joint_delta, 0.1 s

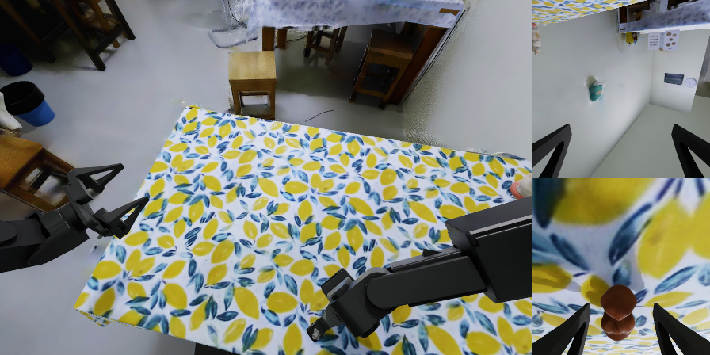R joints -40 32 116 -106 -14 22 79, 270 -165 28, 20 -25 -95, 80 60 1, 61. L joints 54 -72 -116 97 -123 -1 -53, 449 300 234, 70 -72 -4, 72 69 4, 99. Torso joints 20. Base. Camera 219 24 646, 52 1 -86, 1 -100 0

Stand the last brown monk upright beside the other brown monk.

R500500500505503501491501 L500500500500500500500501 B500500500
